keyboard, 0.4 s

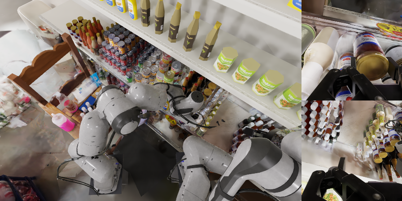R 438 611 181, 20 88 43, -94 5 34, 89. L 264 1050 445, 4 99 11, -87 -2 49, 57. Camera 1275, 1 88 48, 100 -1 0

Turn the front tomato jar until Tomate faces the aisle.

L> d1 f2 x40
